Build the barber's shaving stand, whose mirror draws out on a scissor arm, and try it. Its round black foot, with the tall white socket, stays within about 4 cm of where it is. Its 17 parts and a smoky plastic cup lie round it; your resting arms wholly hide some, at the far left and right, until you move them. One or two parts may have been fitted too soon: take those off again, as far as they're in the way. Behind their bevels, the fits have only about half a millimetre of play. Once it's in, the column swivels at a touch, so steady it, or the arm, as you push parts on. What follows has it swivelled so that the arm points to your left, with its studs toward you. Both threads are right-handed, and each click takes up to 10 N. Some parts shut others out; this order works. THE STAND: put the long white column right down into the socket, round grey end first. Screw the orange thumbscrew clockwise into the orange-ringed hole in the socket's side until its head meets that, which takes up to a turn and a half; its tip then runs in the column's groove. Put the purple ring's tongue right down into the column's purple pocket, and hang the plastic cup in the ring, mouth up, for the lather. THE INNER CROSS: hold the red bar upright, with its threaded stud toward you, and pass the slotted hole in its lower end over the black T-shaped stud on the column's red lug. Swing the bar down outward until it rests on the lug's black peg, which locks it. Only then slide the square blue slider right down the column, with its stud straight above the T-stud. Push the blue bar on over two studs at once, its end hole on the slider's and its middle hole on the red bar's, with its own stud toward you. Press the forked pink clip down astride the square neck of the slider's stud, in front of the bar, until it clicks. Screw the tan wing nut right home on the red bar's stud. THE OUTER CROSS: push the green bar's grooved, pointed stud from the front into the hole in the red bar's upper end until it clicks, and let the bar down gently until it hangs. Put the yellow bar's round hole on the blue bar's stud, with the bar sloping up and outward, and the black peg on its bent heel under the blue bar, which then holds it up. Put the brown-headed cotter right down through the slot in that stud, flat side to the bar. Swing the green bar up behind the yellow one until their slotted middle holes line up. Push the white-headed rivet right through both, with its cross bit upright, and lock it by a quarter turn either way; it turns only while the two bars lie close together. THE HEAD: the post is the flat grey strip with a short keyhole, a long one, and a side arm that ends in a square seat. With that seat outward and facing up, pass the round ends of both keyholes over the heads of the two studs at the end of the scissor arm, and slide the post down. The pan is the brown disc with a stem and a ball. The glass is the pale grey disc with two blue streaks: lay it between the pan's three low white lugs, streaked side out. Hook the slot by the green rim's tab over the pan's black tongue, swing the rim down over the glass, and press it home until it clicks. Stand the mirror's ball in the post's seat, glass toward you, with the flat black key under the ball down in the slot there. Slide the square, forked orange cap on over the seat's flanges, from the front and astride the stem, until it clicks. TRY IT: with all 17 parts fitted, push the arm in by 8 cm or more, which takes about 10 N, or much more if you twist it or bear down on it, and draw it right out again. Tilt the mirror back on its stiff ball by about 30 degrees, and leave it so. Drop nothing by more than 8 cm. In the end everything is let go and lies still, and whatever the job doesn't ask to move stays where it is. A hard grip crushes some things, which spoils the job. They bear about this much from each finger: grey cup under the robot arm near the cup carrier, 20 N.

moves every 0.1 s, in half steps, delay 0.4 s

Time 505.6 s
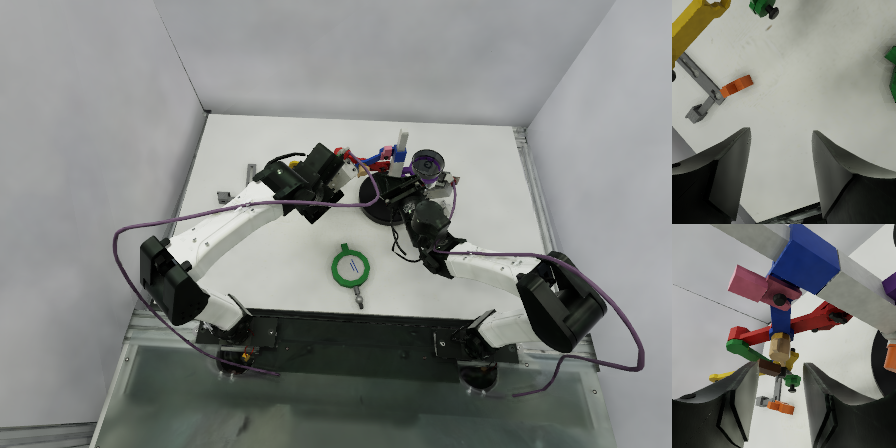C562 R528677383475502597552585511038 L480682367510584553565535432050

R451462491509520449500 L477512477468554472500
R456480502509522441500 L483512479470554466500
R461510520507524438500 L489516483472554460500
R462528530504524434500 L491514486473552455500
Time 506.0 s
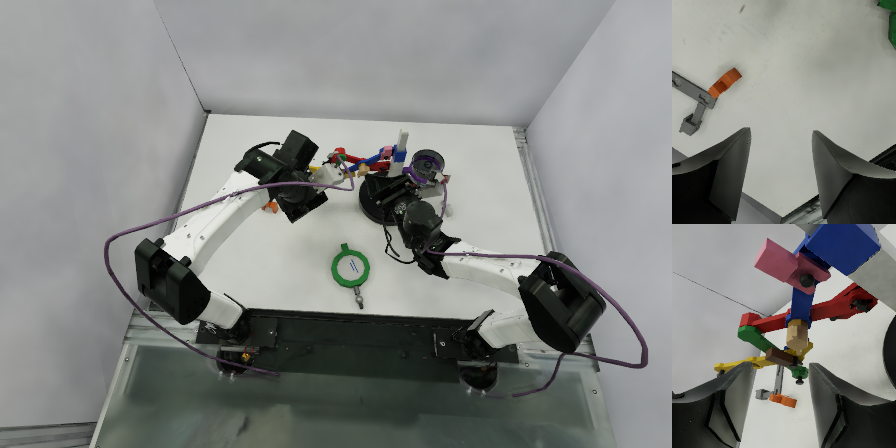C562 R521674381473502596557581514048 L473685366521592534550520416050

R460536540506524434500 L498508494481548449500
R457536548508522435500 L500500500487544443500
R478526535507518452500 L504494506493538438500
R499512522504514470500 L507488514496534434500
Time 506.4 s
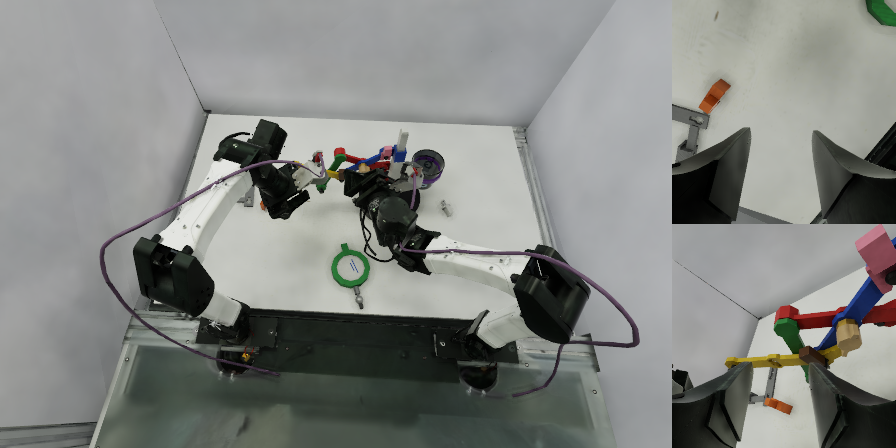C562 R510667379477501597571569516048 L467686366535591520536506407050

R516494507505510486500 L507484524502526432500
R516480505506508496500 L506480530506520430500
R514480503504506498500 L504476540512512431500
R512480503504506500500 L504472544514506435500
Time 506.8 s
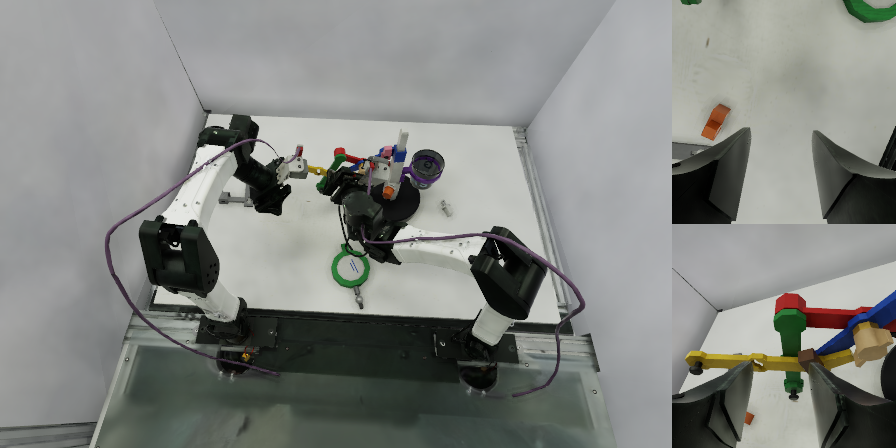C562 R500675386484505599589543512048 L463688370558582505518493402050

R510480503504504500500 L508472536513504445500
R508482502 L510474530511502453500
R506486500 L511476523508500460500
R504486500 L509478520504498464500
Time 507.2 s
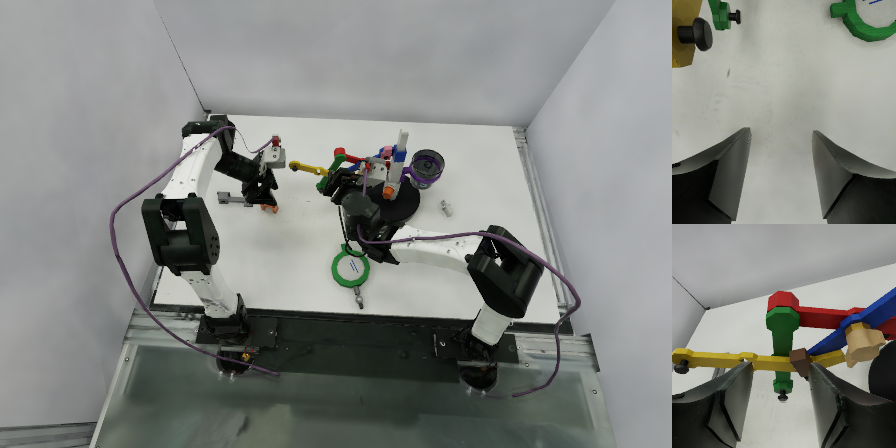C562 R501676386487505599591539510048 L460689379577564503509494401050

R502488500 L507480516502496468500
R502488498 L505482510498496470500
R500492498 L504482508498496472500
R498496498 L504482508497496474500
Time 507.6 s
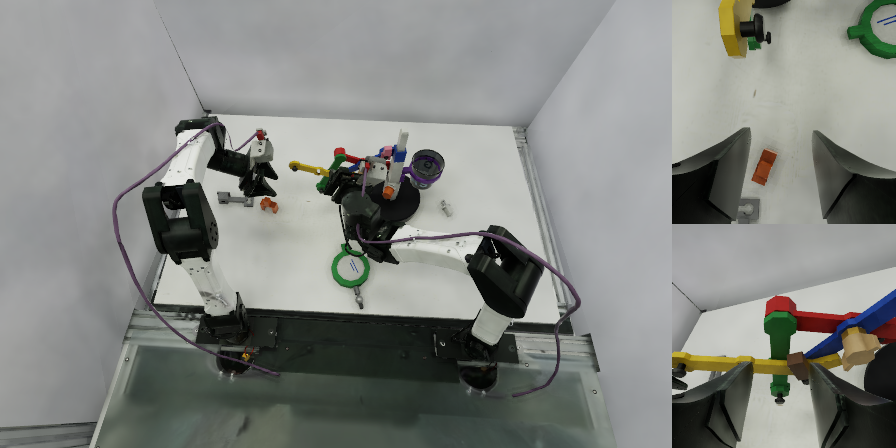C562 R502675387488504599592538509048 L459689386586551506506502400050

L502484508497496474500
L502484504495496474500
R498504500 L504482498495494476500
R500504500 L504482492493494480500
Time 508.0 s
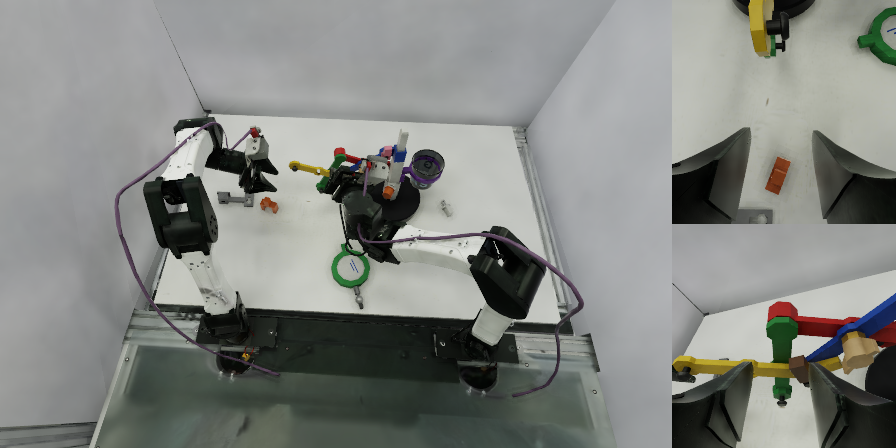C562 R502673387488503599592539510048 L459689389589544508506505400050

R500504500 L505480490491494482500
R498504500 L505482488491496484500
L505482488491496484500
L505486490491496486500
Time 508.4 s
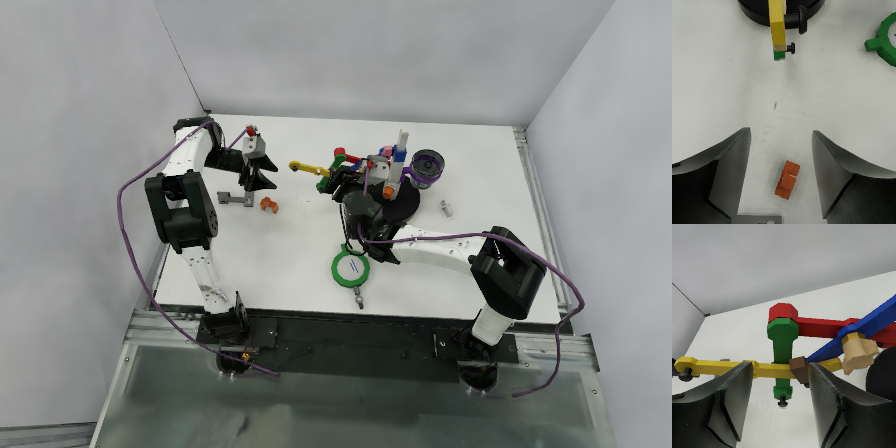C562 R502673386488503599592539510048 L459689392591540508506506400050

L504490492493496488500
L504496494496498492500
L502500496
L502504496
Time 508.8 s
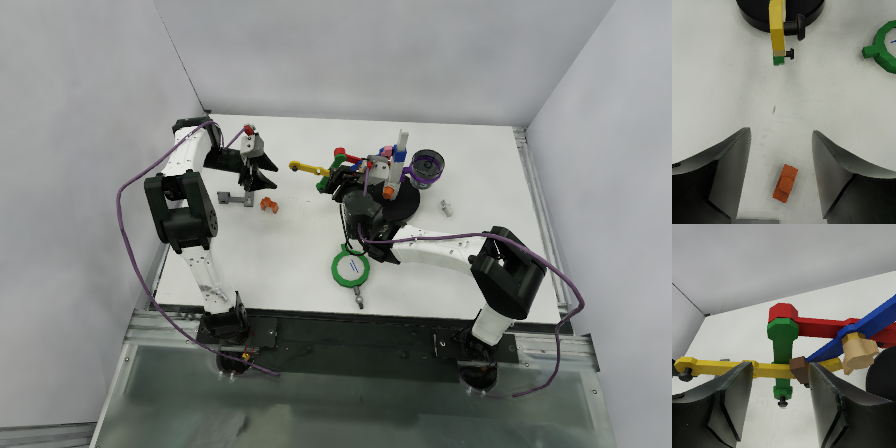C562 R502673386488503599592539510048 L459688391592537509507505400050

L500506496
L500508498
L500508498
L500506498
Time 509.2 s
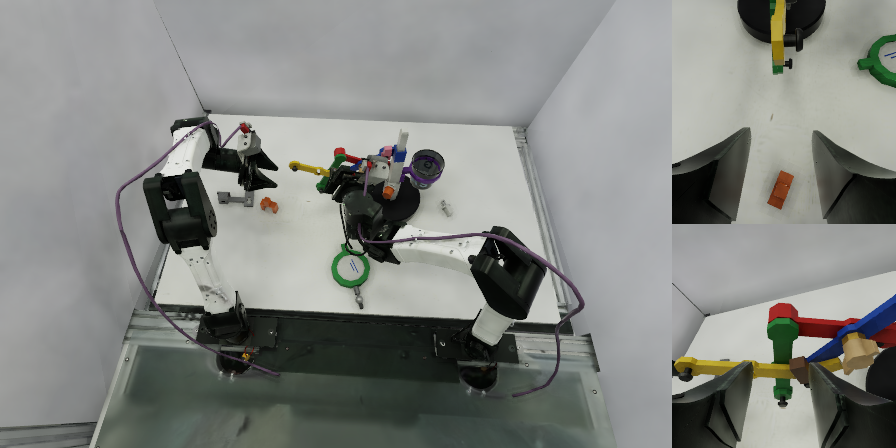C562 R502673386488503599592539510048 L459686391594533509509503400050

L500506500
L498504500
L498504500
L498504500
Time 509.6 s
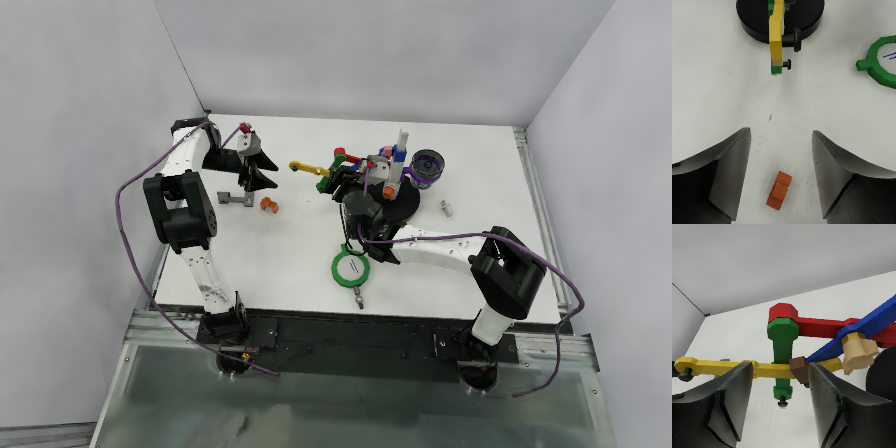C562 R502673386488503599592539510048 L459686390594533509509502400050

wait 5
R499504516
R496504530
R494504536
R498512538
R502516534
R500516528
R499516520
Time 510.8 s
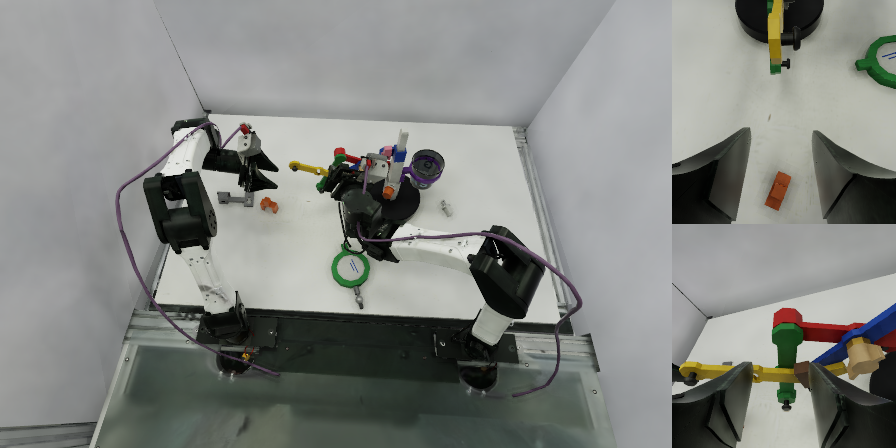C562 R501672388488502599591540510048 L459687390594533509509502400050

R499516518
R499516520
R499516524
R499516524
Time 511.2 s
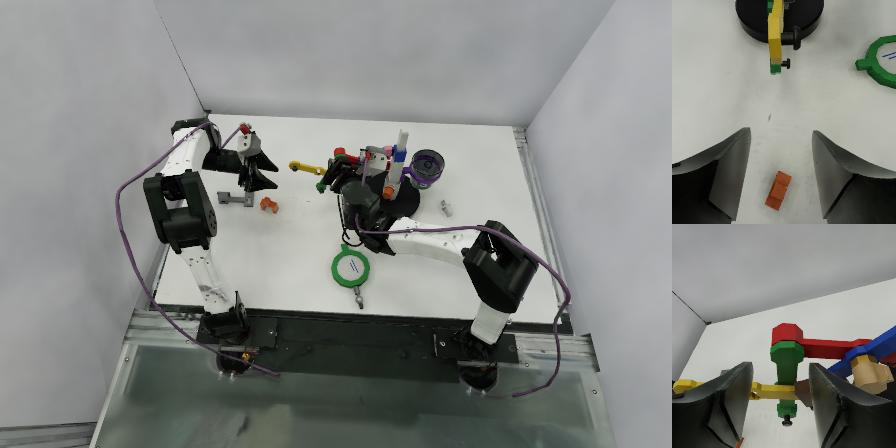C562 R501671392489502599591541509048 L459687390594533509509502400050

R503518518
R503518512496498494500
R502516508
R502516508
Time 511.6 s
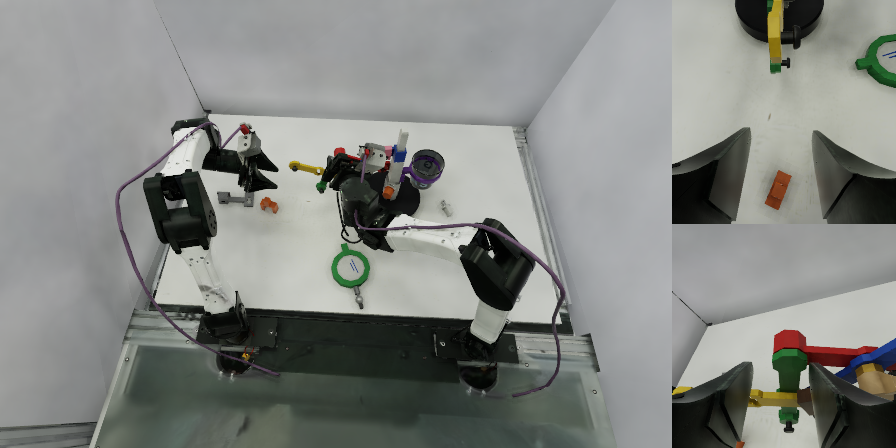C562 R501671394489501599591541510048 L459687390594533509509502400050

R502514508
R504514508
R502512506
R502510504
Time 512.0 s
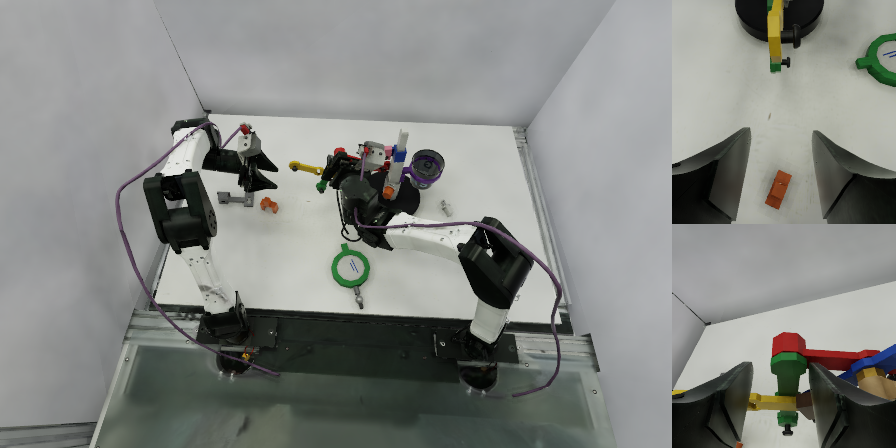C562 R501672395488502599591540510048 L459687390594533509509502400050

R500508500
R500502500
hold
R500500500502502502460
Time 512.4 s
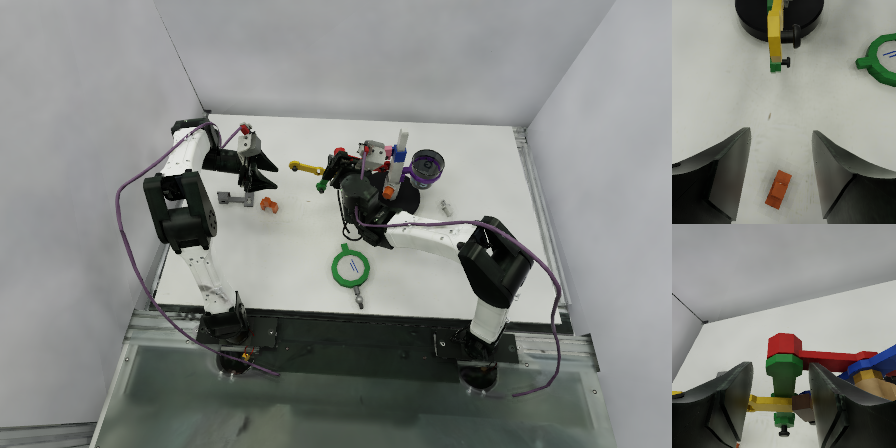C562 R501673396488503599591539510048 L459687390594533509509502400050

R500500500500502502460
R500500500500502502462
R500498500502500502472
R500498500502500500472
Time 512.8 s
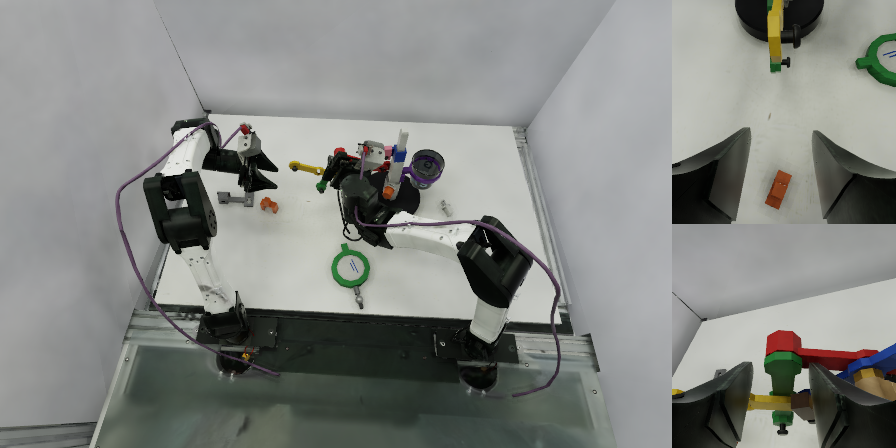C562 R501674396488504599592539510043 L459687390594533509509502400050

R500498500502500500472
hold
hold
hold
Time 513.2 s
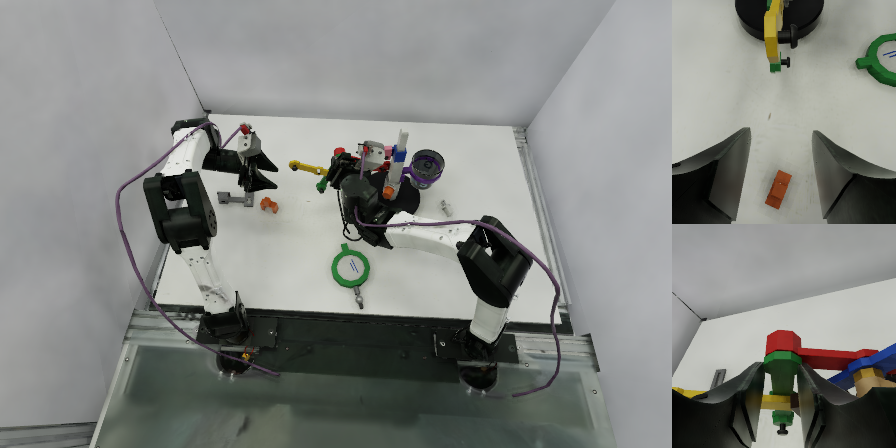C562 R501674396488504599592539510028 L459687390594533509509502400050

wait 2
R502500500500500508490
R502500500499500514490
R504502500497500524490
R506504500498500532490
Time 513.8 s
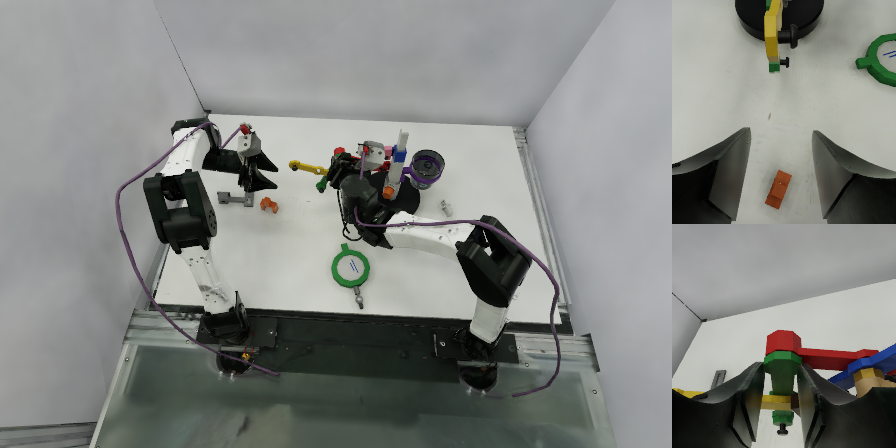C562 R501674396488503599592539510028 L459687390594533509509502400050

R506504500498500538490
R508506498496500542490
R508506498496498542490
R510506497494498542490
R510506497494498542490
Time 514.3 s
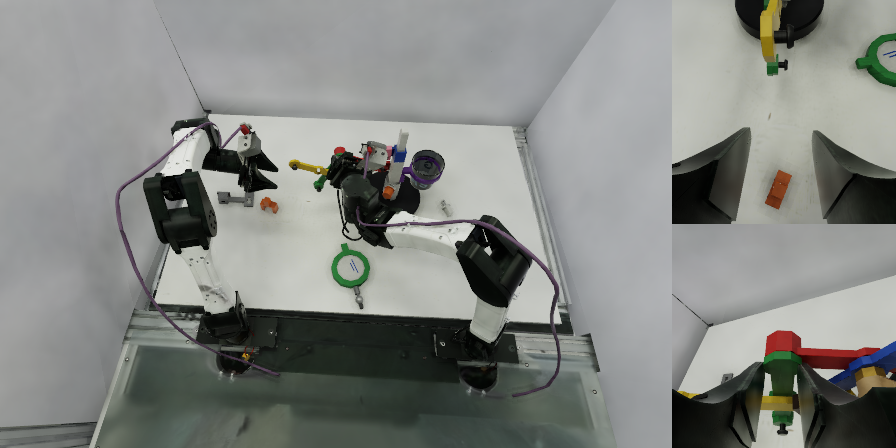C562 R501674397489503599588546509028 L459687390594533509509502400050

R512506497494500542490
R512506497494500542490
R514508497494500540490
R514508497494500540490
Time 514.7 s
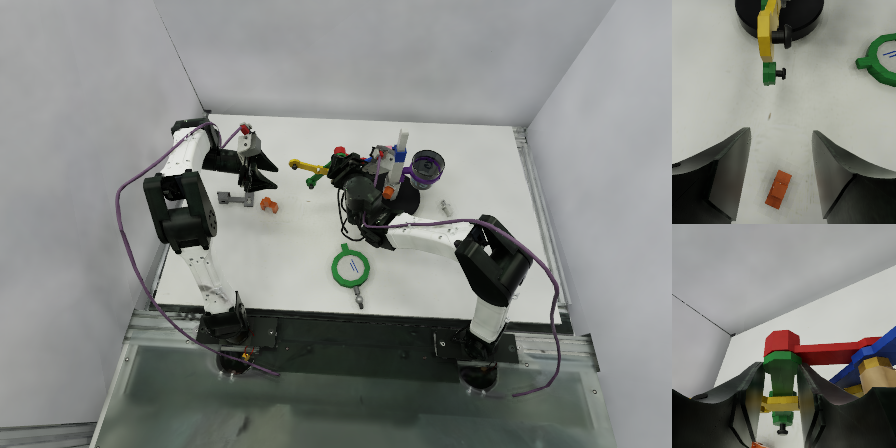C562 R501674397488501599580560509028 L459687390594533509509502400050

R514508497492500540490
R514508497494500530490
R514508497495500520490
R514508497497500510490
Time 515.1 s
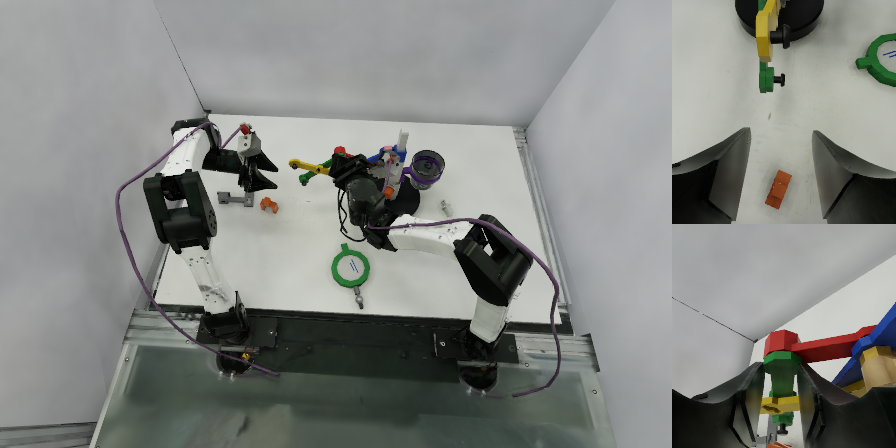C562 R501674397488500599565575508028 L459687390594533509509502400050

R514508497496502506490
R514508497
R514508497
R512508497
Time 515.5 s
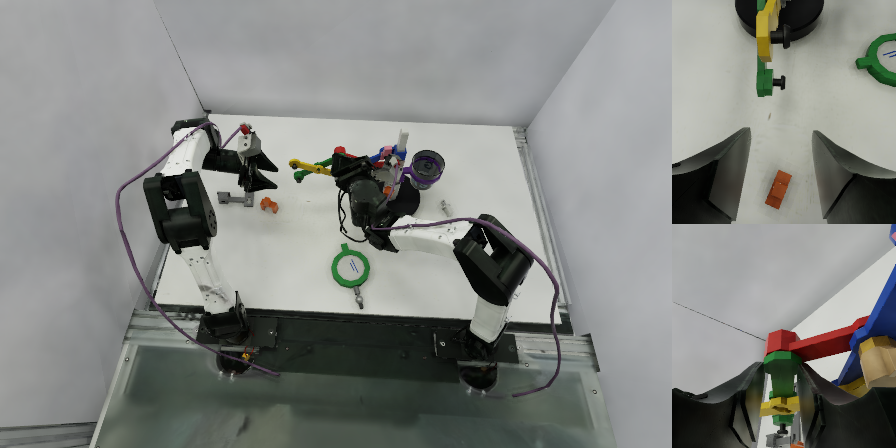C562 R501674397487499599554584507028 L459687390594533509509502400050

R512508499
R512508499496502494490
R510508499496502494490
R510508501496504494490
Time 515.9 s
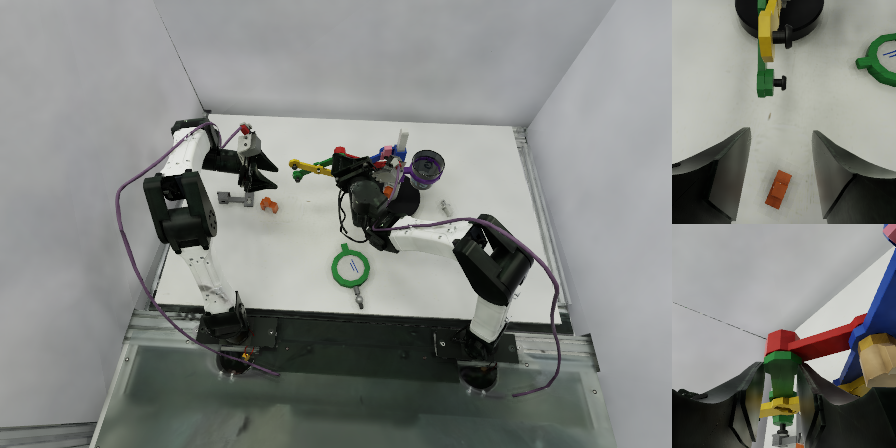C562 R501674397487499599551585508028 L459687390594533509509502400050

R510508503498504494490
R510508503498504496490
R508508504498504496490
R508508504498504496490
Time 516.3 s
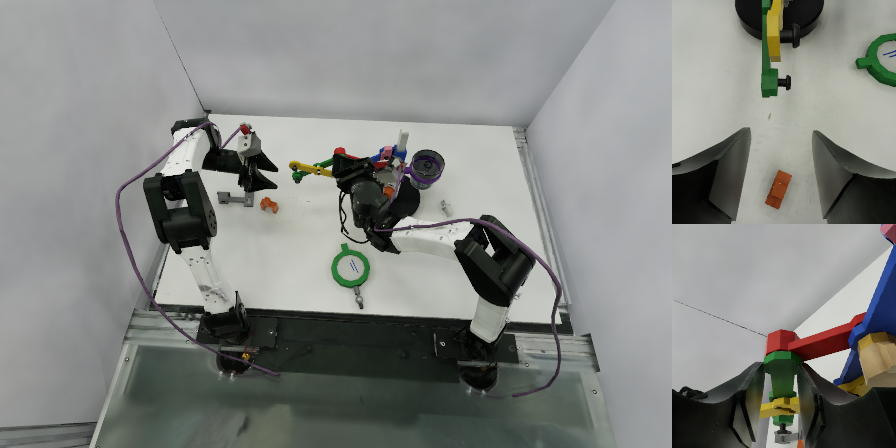C562 R501674396486499599551586508028 L459687390594533509509502400050

R508508504
R508508504
R508508504
R508508504
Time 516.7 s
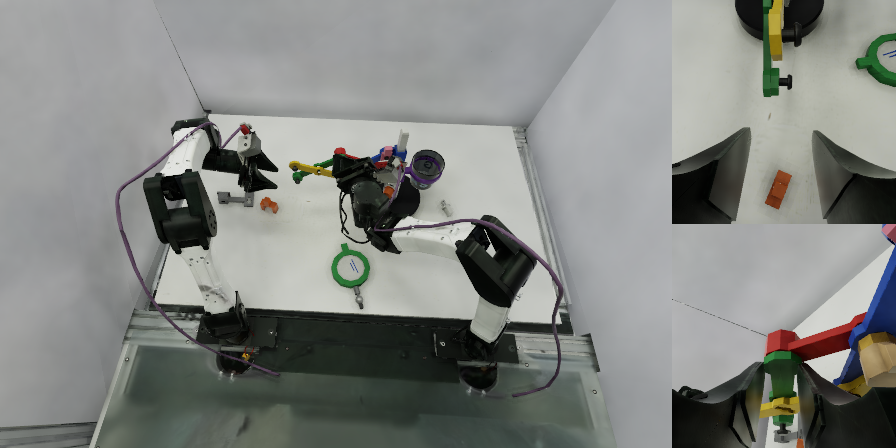C562 R501674396486500599551586508028 L459687390594533509509502400050

R506508504
R506508504
R506508504
R504506502 L514504503
R502504502500502500490 L526506505
R500502500 L534508506
L530498504
L532488504
L528482502
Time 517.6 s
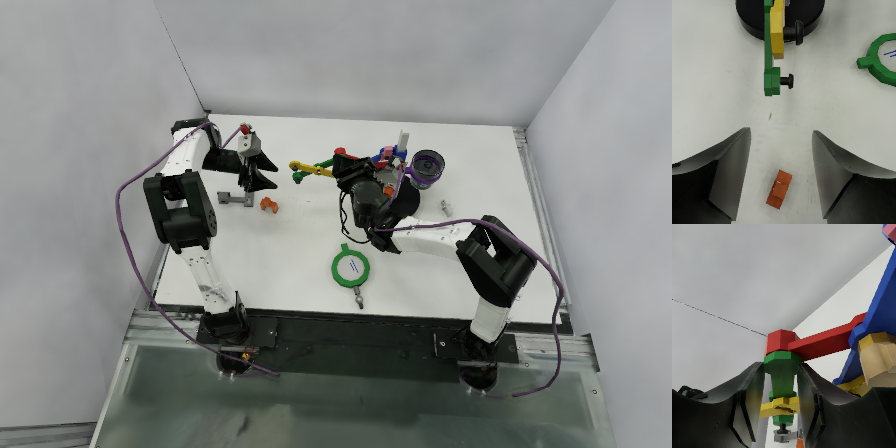C562 R502673396486500599551586508028 L459688391594534509509502400050

L528480500506500502500
L530476500506500502500
L530474502508502502500
L528476500508500500500
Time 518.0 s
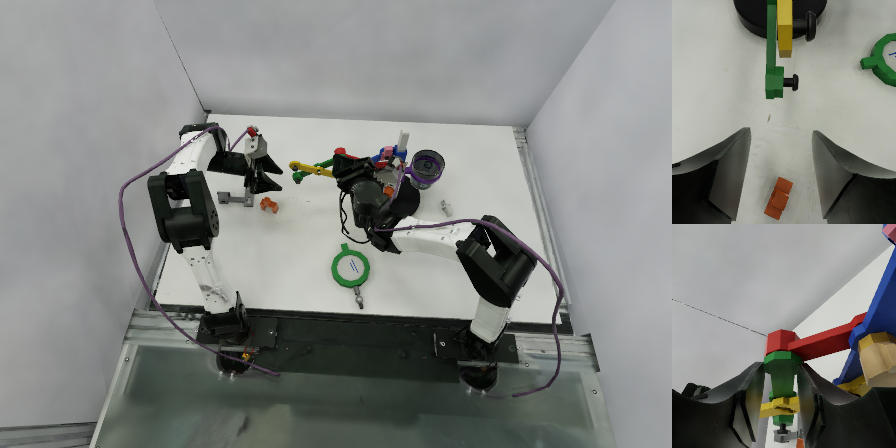C562 R502673396486500599551586508028 L462691391594534509509500400050

L522478499506500500500
L518478497
L514472499506502500500
L512470497508502500500
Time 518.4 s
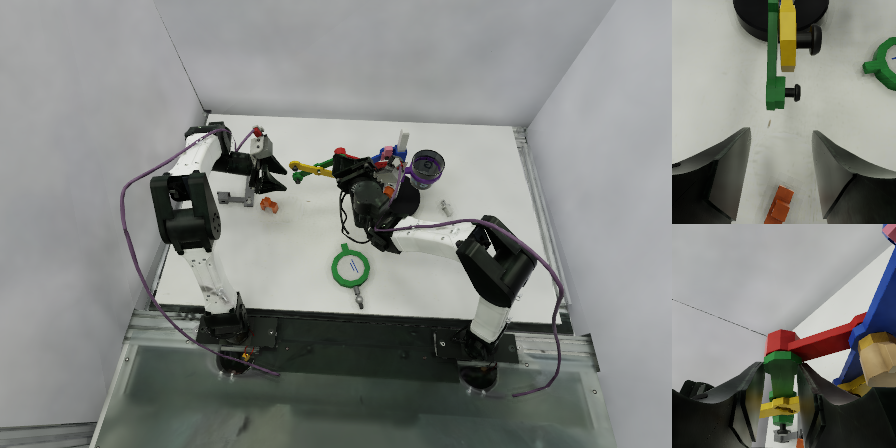C562 R502673396486500599551586508028 L465692392593535509509500400050

L512470495508502500500
L512470495506502500500
L512472497506502500500
L508480498
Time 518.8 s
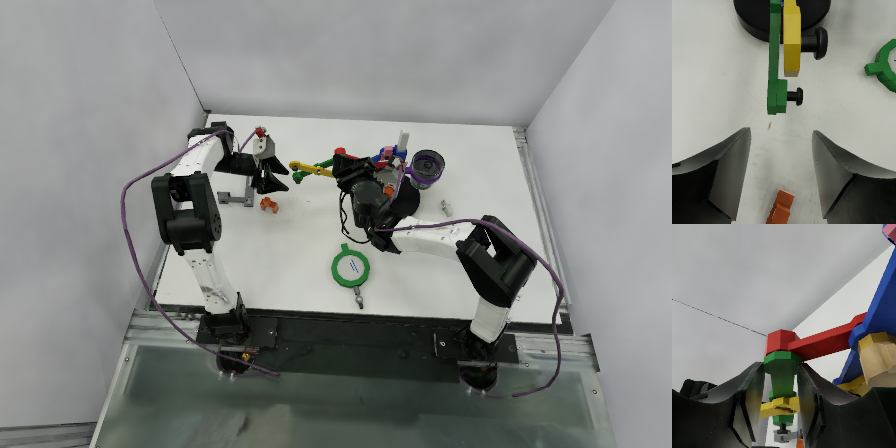C562 R502673396486500599551586508028 L466693392593535509510500401050

L504488502
L500496504
L498498504
L498498504
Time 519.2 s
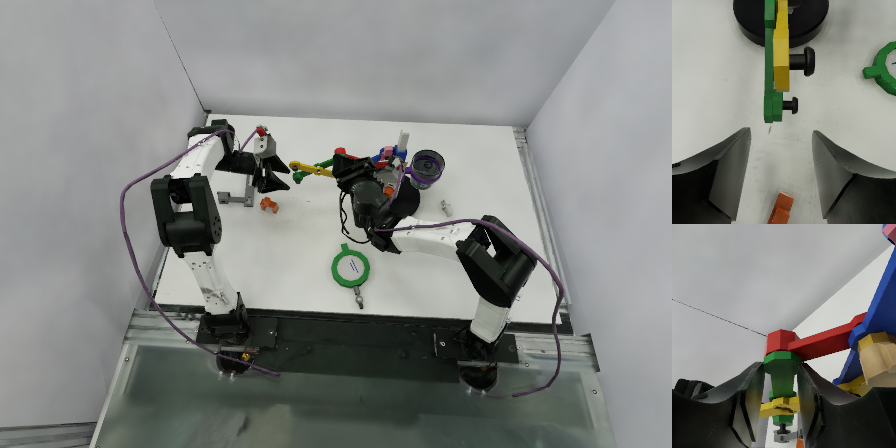C562 R502673396486500599551586508029 L467690392593535509509502400050

L498498504
L498498504
L498498504
hold
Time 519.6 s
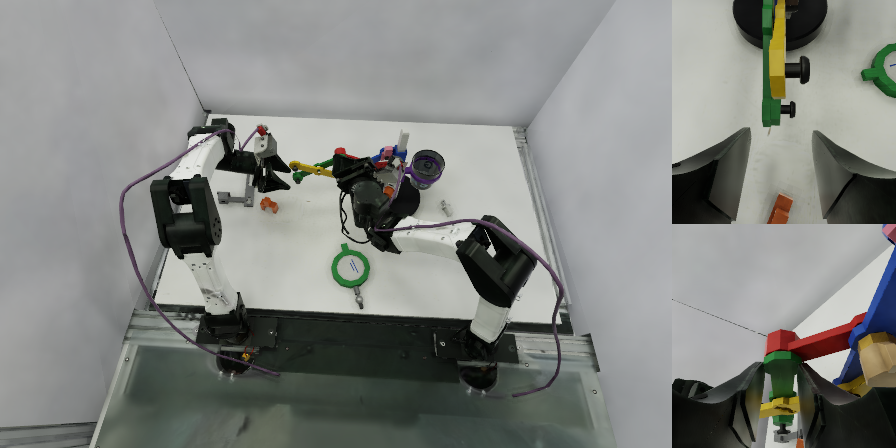C562 R502673396486500599551586508029 L467689391593535509509502400050

hold
hold
L500504500
L500504500
L502504500
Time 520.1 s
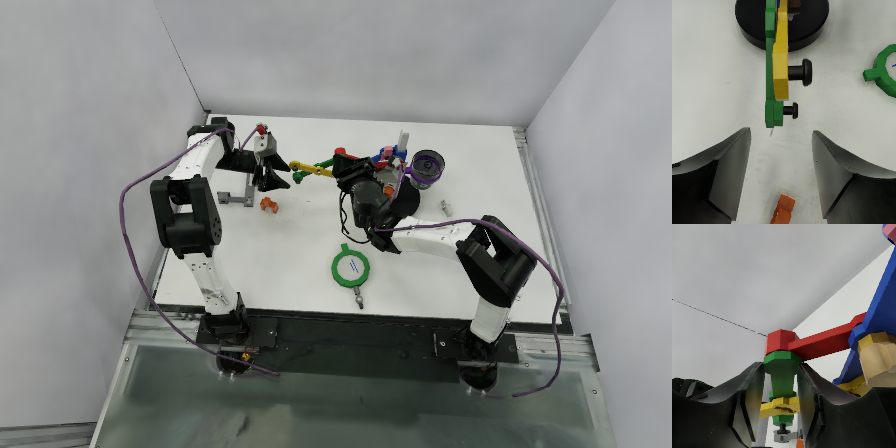C562 R502673396486500599551586508029 L467689392593535509509503400050

L500504500
L500504500
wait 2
L510506499
L518510501
L522512501
L526514499
L524514495
L522508497
L522506497
L522504495
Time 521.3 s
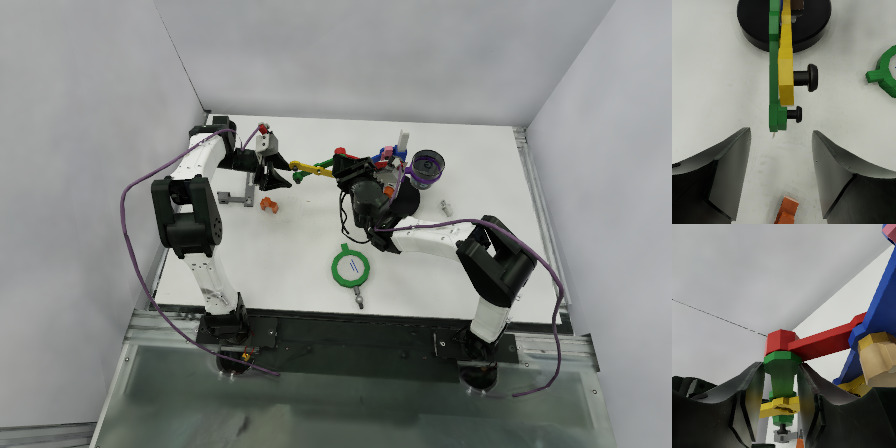C562 R502673396486500599551586508029 L469689393593535509509503400050

L518500493
L510494493
L506490494
L504490492
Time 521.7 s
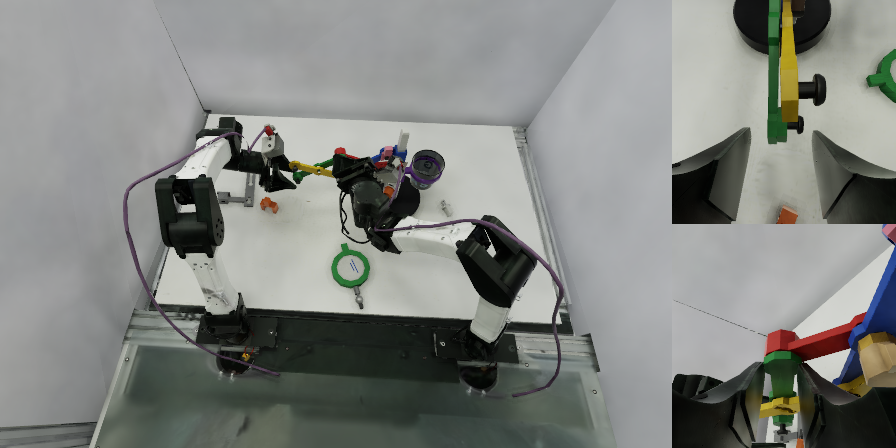C562 R502673396486500599551586508029 L472692393594534509509501400050

L504490492
L503490490
L504490492
L504494496
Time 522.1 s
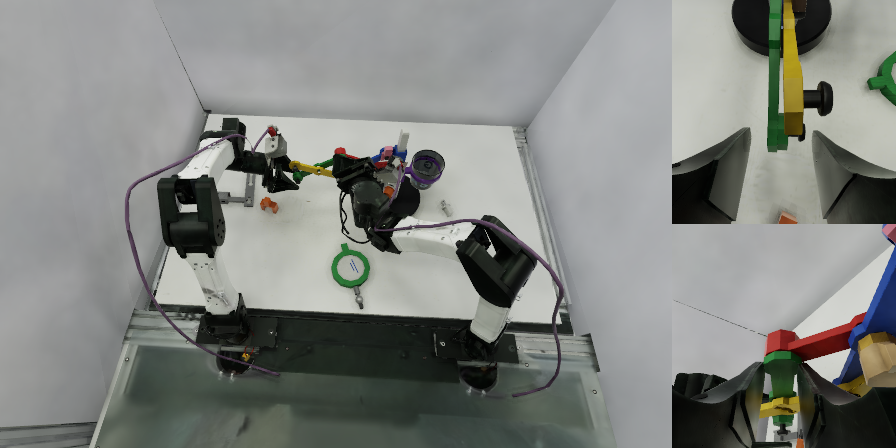C562 R502673396486500599551586508029 L473692393594534509509501400050

hold
L500506500
L498508500
L498506500
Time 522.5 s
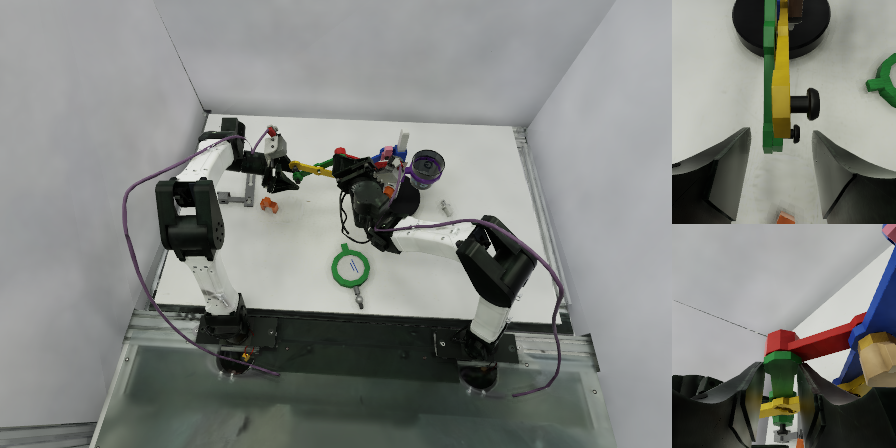C562 R502673396486500599551586508029 L473691392594534509509502400050

L498506500
L498506500
L498506500
L498506500
L498506500
L498506500
L498506500
L498506500
L498506500
L498506500
L498506500
L498506500
L500504500
L500504500498500500460
L500504500500500500460
L498502500500500500461
L500502500500500500475
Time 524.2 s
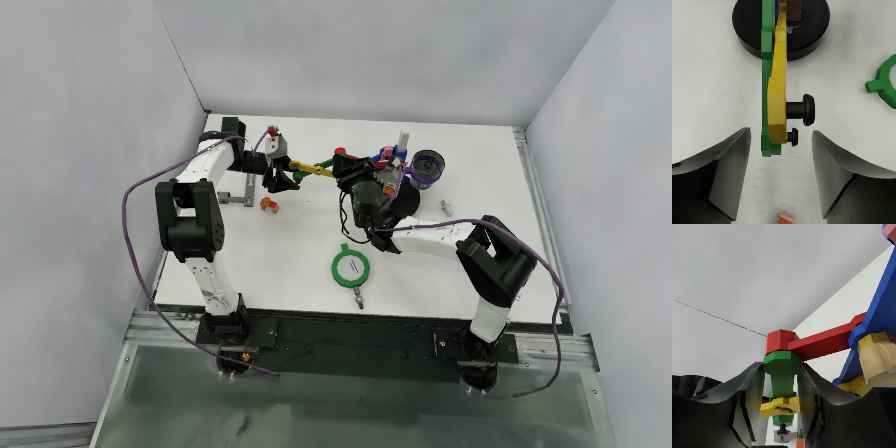C562 R502673396486500599551586508029 L474690392594534509509503400050

L500502500500500500475
L500502500500500500475
hold
hold
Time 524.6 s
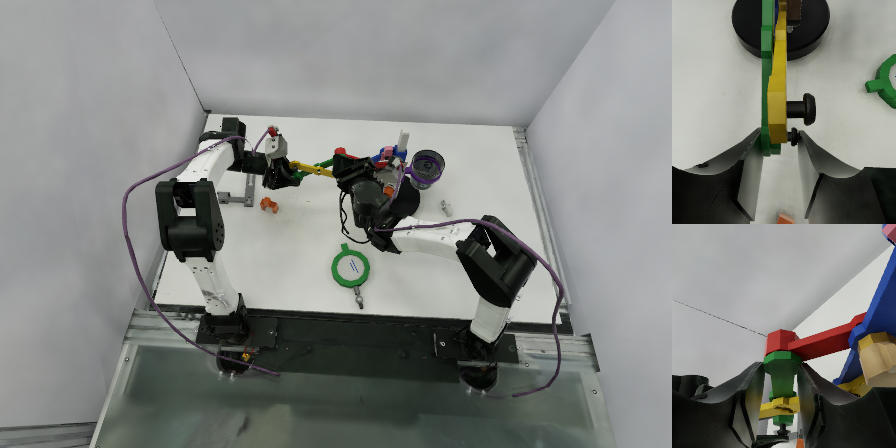C562 R502673396486500599551586507029 L474691392594534509509502400027

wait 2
R500502502500500500524
R500502502500500500524
R500502500500500500522
R486500495500492502500
R477492491502488504500
R477492491502488504500
R477492491502490504500
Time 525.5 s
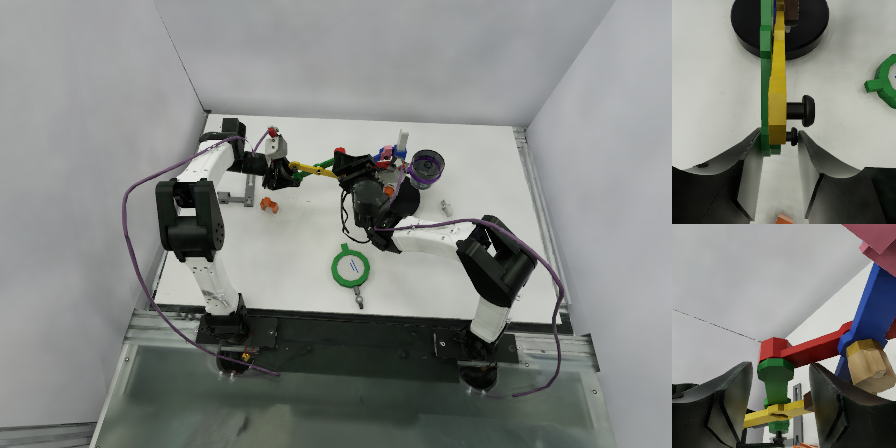C562 R504674397490500599552585505048 L473691392594534509509502400027

R479492491502490504500
R482492493502490504500
R481492487502492504500
R485492481502492504500
R492492466502496504500
R495488454504496506500
R500486430
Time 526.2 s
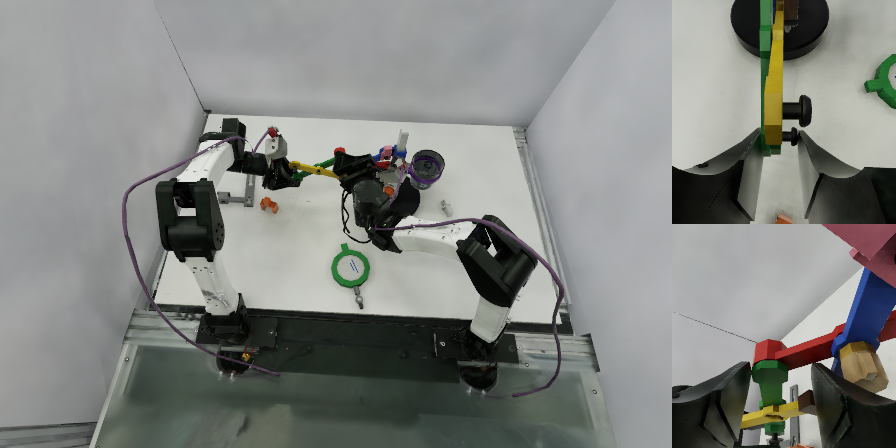C562 R504675397490501599553585504052 L474691392594534509509502400027

R505480416
R534468428508498500500
R561464445510498493500
R580468465511498489500
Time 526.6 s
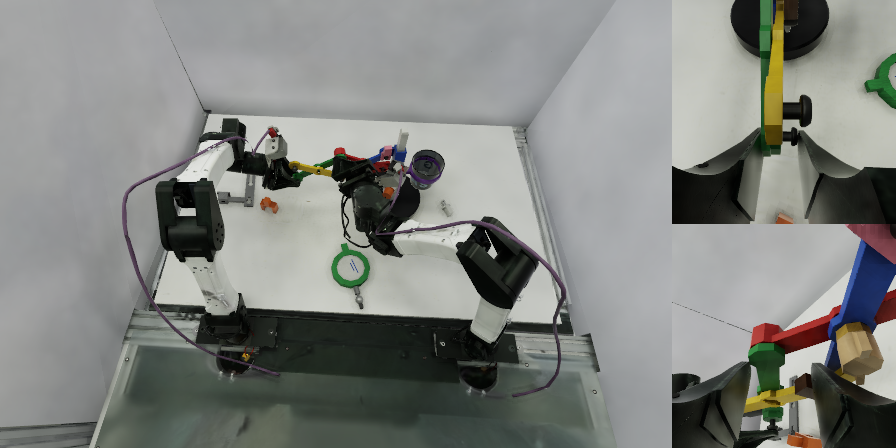C562 R503678393486503599554584505052 L473691392594534509509502400027

R585478479511496483500
R583488487511492479500
R581496487509490475500
R554488491509490483500
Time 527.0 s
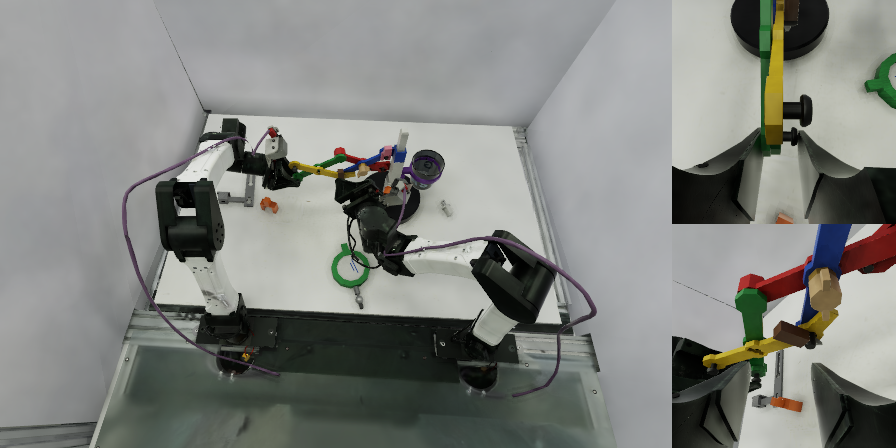C562 R507681381482506598559581506052 L473691392594534509509502400027

R550488491511488483500
R554498491509486479500
R572514490509486473500
R554496495509490481500
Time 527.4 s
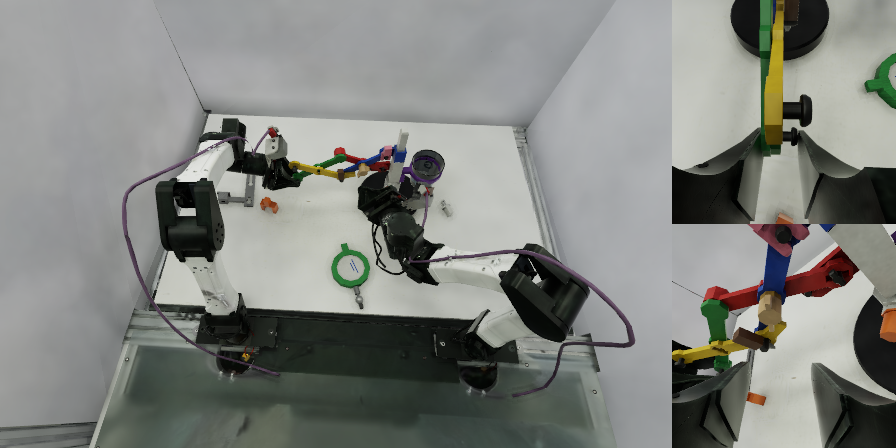C562 R521685378482508598569572507052 L473691392594534509509502400027

R548494495511488481482
R548502495509486477482
R570518494508486471487
R552504497509488479500
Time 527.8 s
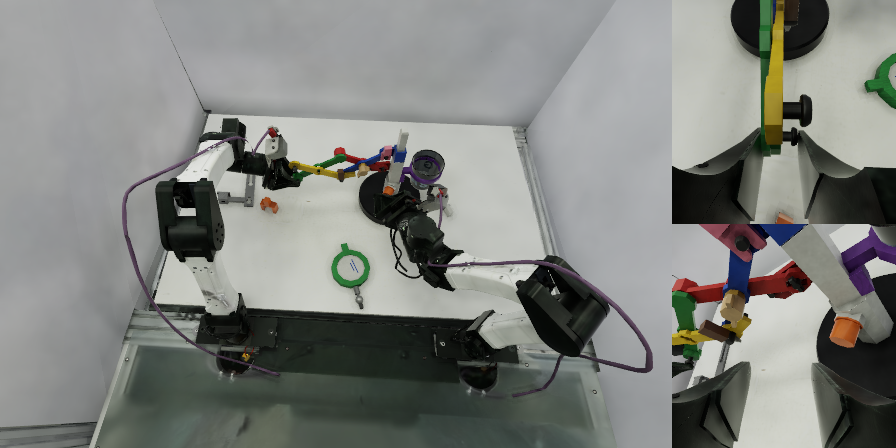C562 R532689377478511597576564510052 L473691392594534509509502400027

R546504497509486479500
R544508498509484477500
R564522498509484473500
R572524502508484471500
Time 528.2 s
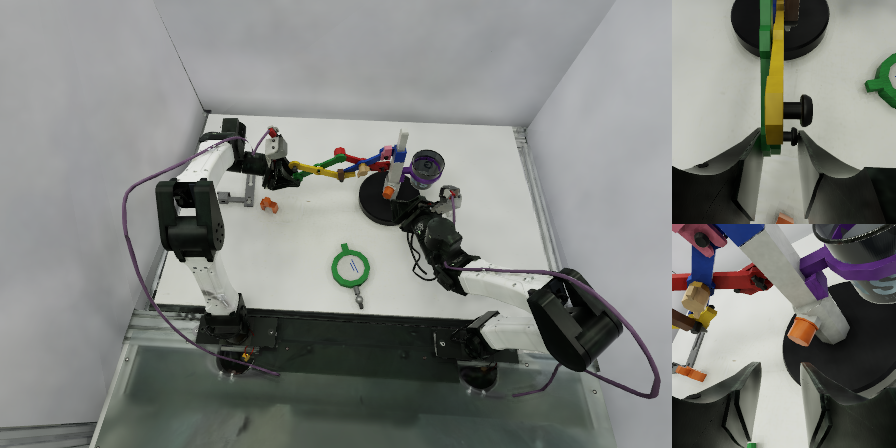C562 R542694376476514596583554513034 L473691392594534509509502400027

R566522502510482469500
R556514505512480471500
R552516505514478471500
R555518511516478469500
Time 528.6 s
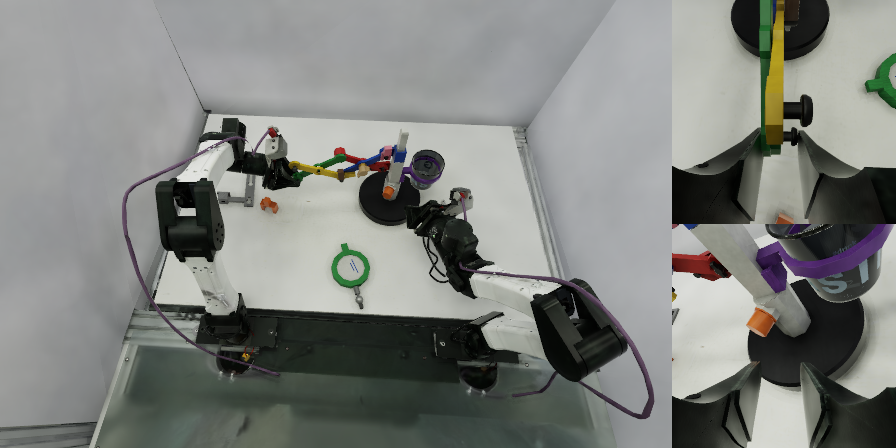C562 R553700375474519595588544515034 L473691392594534509509502400027

R559522513516478469500
R559520515516478469500
R557516519518478469500
R553512521520478469500
